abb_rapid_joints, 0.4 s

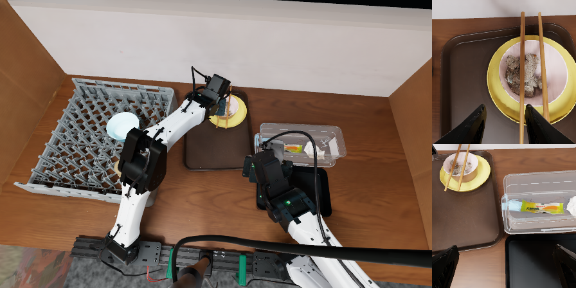R joints 31 59 42 -28 25 22, 292 -161 201, 76 -4 -65, -4 -100 1, 91. L joints -28 132 112 -35 -15 -20, 546 26 134, 63 -1 -77, -3 -100 -2, 37. Camera 4 -24 849, 46 3 -89, 8 -100 1
T_ROB_R: MoveAbsJ [31.5,59.3,42.0,-28.2,24.9,21.8], vmax, fine, tool0;
T_ROB_R: g_MoveTo 90.9;
T_ROB_L: MoveAbsJ [-27.8,131.7,112.0,-35.0,-15.4,-20.0], vmax, fine, tool0;
T_ROB_L: g_MoveTo 37.2;

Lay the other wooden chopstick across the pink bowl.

T_ROB_R: g_MoveTo 91.4;
T_ROB_L: MoveAbsJ [-29.6,98.9,72.6,-21.6,-19.1,-19.0], vmax, fine, tool0;
T_ROB_L: g_MoveTo 64.6;
